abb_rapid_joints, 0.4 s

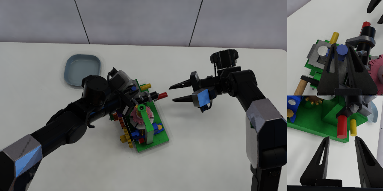R joints 13 126 -105 44 65 -107, 395 -87 119, -5 91 -41, 74 31 60, 38. L joints -36 106 -74 -3 -7 9, 388 43 157, 60 -63 -50, -72 -69 0, 15. Camera 71 4 894, 38 1 -93, 3 -100 0
T_ROB_R: MoveAbsJ [12.8,126.4,-105.0,44.4,64.9,-107.0], vmax, fine, tool0;
T_ROB_R: g_MoveTo 38.1;
T_ROB_L: MoveAbsJ [-35.9,105.6,-73.5,-2.9,-7.4,8.6], vmax, fine, tool0;
T_ROB_L: g_MoveTo 14.9;

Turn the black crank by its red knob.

T_ROB_R: g_MoveTo 39.2;
T_ROB_L: MoveAbsJ [-33.5,103.3,-71.0,-2.8,-9.5,9.6], vmax, fine, tool0;
T_ROB_L: g_MoveTo 10.3;
